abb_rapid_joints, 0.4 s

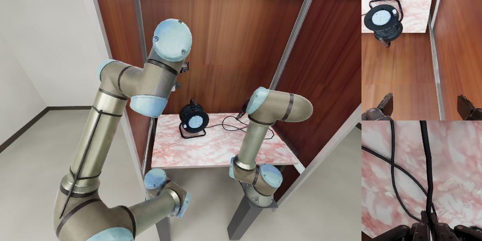R joints 64 -84 113 -126 -69 -76, 561 -326 172, 24 27 -93, -78 63 -2, 7. L joints -130 -45 -84 -91 129 -22, 150 223 730, 86 11 -49, -8 99 8, 88. Camera -443 189 941, 79 -3 -61, -4 -100 0
T_ROB_R: MoveAbsJ [64.0,-84.0,112.9,-125.7,-69.5,-75.5], vmax, fine, tool0;
T_ROB_R: g_MoveTo 6.7;
T_ROB_L: MoveAbsJ [-129.8,-45.2,-83.6,-91.0,128.9,-22.0], vmax, fine, tool0;
T_ROB_L: g_MoveTo 87.6;

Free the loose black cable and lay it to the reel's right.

T_ROB_R: MoveAbsJ [76.9,-71.1,110.6,-133.6,-80.9,-70.9], vmax, fine, tool0;
T_ROB_R: g_MoveTo 0.0;
